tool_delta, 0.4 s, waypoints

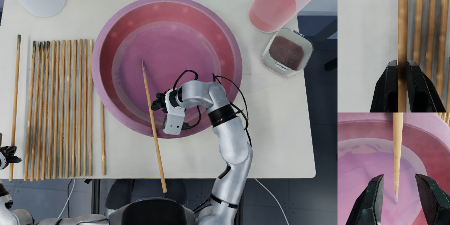R 18 690 162, -44 90 -3, -90 -44 4, 35. L -453 810 50, -3 90 43, 100 -1 8, 9. Camera 859, 7 97 21, 100 -7 0

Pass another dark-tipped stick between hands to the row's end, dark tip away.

R500502544500500499501 L480504522501498503492
